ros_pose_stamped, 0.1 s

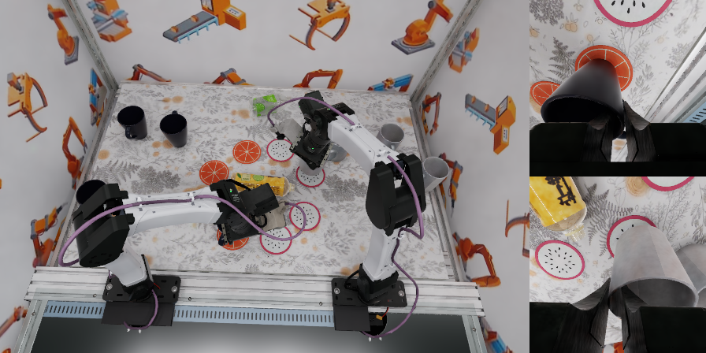R 352 -158 112, 14 20 -97, 90 -44 4, 10. L 136 61 79, 11 -14 -98, -97 -25 -7, 11. Camera -168 -2 953, 49 -2 -87, 2 -100 3
right_pose: {position: {x: 0.3515, y: -0.1576, z: 0.1123}, orientation: {x: -0.842, y: -0.525, z: -0.114, w: 0.050}}
right_gripper: {position: 0.0097}
left_pose: {position: {x: 0.1362, y: 0.0613, z: 0.0786}, orientation: {x: 0.785, y: -0.613, z: 0.087, w: 0.020}}
left_gripper: {position: 0.0108}

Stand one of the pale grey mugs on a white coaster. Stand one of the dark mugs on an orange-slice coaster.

right_pose: {position: {x: 0.3476, y: -0.1604, z: 0.0787}, orientation: {x: -0.847, y: -0.524, z: -0.067, w: 0.054}}
right_gripper: {position: 0.0000}
left_pose: {position: {x: 0.1330, y: 0.0634, z: 0.0701}, orientation: {x: 0.781, y: -0.621, z: 0.068, w: 0.012}}
left_gripper: {position: 0.0419}
